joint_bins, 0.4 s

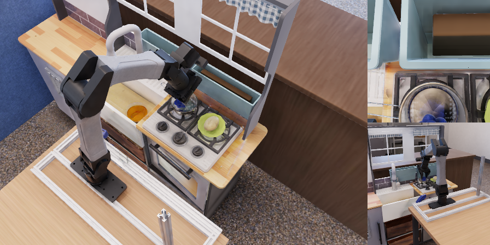R joints -8 98 68 -34 -5 -7, 365 -44 75, 45 1 -89, 0 -100 -1, 39. Camera -163 -485 982, 43 34 -84, 63 -78 0

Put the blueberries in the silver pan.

128 132 123 138 129 129 122
